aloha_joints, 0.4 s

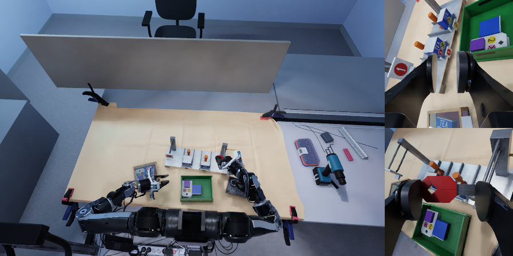R joints 15 43 -13 119 74 -23 -47, 358 -139 232, 73 51 -45, 28 -83 -48, 61. L joints -10 -77 46 111 -9 -16 -24, 254 143 175, 40 -86 -32, -82 -17 -55, 22. Camera -143 1 1255, 55 2 -83, 5 -100 1
[-0.171, -1.352, 0.801, 1.944, -0.164, -0.274, -0.415, 0.24, 0.257, 0.747, -0.232, 2.081, 1.291, -0.399, -0.817, 0.69]

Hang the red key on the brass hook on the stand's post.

[-0.049, -1.549, 0.817, 2.020, -0.664, -0.181, -0.258, 0.25, 0.333, 0.594, 0.068, 1.616, 1.510, -0.455, -0.965, 0.57]
